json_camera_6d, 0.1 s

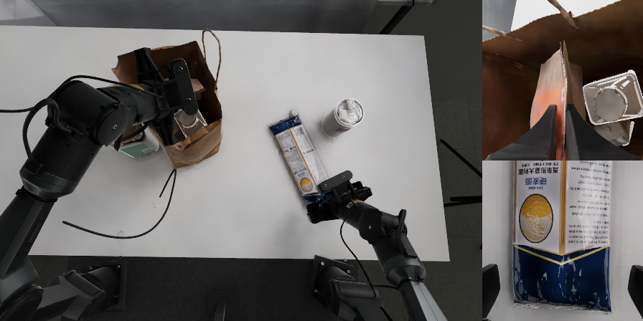R 226 97 695, -14 -10 98, 91 -40 9, 99. L -126 -129 512, 23 -33 91, 21 93 28, 5. Camera 747, 2 -17 -99
{"right": {"position": [0.226, 0.097, 0.695], "rotation": [-0.381, -0.912, -0.150, 0.914, -0.396, 0.088], "gripper": 0.099}, "left": {"position": [-0.126, -0.129, 0.512], "rotation": [0.949, -0.129, -0.287, 0.214, 0.934, 0.285], "gripper": 0.005}}

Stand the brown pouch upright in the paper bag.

{"right": {"position": [0.226, 0.097, 0.695], "rotation": [-0.381, -0.913, -0.149, 0.914, -0.396, 0.089], "gripper": 0.100}, "left": {"position": [-0.128, -0.137, 0.528], "rotation": [0.930, -0.215, -0.298, 0.287, 0.932, 0.222], "gripper": 0.000}}
